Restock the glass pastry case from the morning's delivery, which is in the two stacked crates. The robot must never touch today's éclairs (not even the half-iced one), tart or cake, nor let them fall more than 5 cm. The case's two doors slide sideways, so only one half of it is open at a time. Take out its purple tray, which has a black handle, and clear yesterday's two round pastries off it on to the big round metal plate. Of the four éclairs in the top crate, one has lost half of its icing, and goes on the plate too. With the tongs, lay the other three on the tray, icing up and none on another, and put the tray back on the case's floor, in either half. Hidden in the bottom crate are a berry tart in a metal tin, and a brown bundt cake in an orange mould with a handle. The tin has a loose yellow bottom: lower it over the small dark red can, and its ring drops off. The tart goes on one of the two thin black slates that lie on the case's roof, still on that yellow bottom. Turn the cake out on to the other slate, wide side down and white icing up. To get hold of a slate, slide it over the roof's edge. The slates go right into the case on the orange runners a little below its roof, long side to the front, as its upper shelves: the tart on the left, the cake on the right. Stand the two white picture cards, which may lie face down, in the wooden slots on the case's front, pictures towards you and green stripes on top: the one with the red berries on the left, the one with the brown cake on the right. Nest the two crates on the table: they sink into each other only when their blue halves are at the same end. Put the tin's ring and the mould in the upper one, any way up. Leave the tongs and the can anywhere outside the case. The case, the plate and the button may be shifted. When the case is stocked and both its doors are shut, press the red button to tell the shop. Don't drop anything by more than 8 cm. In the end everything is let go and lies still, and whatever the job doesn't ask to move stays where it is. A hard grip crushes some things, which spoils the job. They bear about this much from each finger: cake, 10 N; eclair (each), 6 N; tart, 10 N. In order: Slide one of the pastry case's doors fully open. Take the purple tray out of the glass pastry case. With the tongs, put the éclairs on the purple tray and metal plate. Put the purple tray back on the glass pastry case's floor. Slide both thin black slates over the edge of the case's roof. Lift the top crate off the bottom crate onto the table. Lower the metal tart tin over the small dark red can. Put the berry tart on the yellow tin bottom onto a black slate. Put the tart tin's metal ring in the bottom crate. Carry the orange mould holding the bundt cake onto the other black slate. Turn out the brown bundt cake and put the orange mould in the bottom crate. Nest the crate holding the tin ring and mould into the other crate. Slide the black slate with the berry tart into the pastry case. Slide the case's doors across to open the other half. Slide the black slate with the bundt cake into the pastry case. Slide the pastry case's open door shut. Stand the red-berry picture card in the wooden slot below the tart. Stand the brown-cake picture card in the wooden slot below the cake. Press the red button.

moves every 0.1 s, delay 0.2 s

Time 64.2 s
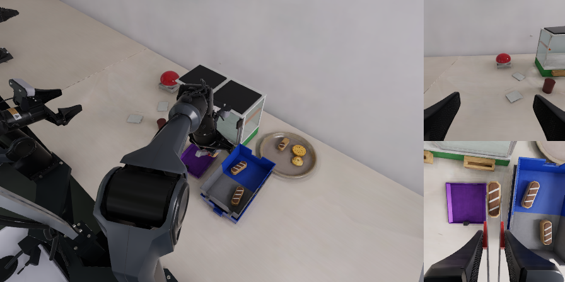C551 R492641351509599514584500445027 L384630393556526579579510440100

R469515521503501499500
R473516521503501499500
R477515519503501498500
R483513517503501498500
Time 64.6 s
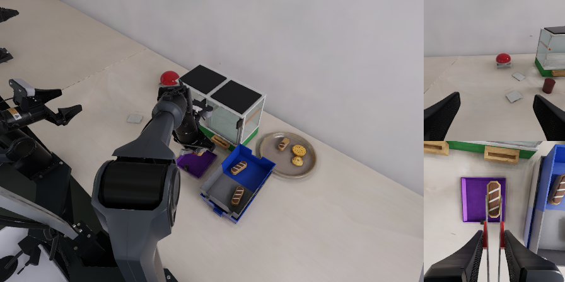C551 R481647356509599514584500445027 L384630393556526579579510440100

R487511515503501499500
R491509514503501499500
R493507512503500499500
R495504510503500499500
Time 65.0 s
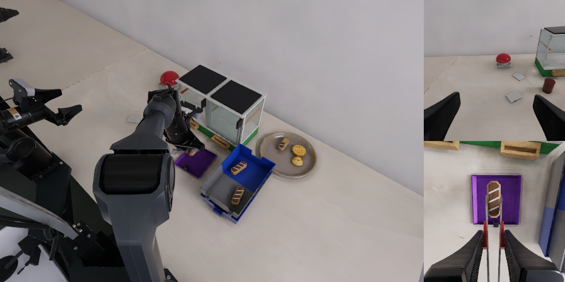C551 R475652360510599514583500445027 L384630393556526579579510440100

R496503509503500498500
R496503509503501498500
R496504509503501499500
R496504509
